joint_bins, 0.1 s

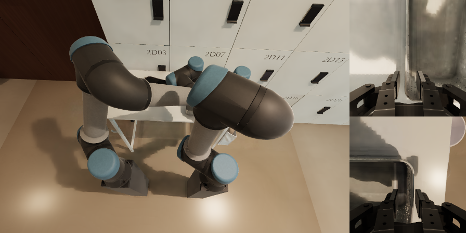R joints -211 -87 134 -137 -90 -32, 400 -338 59, -1 0 -100, 1 -100 0, 24. L joints -233 -67 107 -131 -90 37, 449 -127 61, 0 0 -100, -100 0 0, 23. Camera -149 -33 929, 47 0 -88, 3 -100 2

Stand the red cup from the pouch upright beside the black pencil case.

128 126 127 131 128 128 107 128 127 127 133 128 128 109
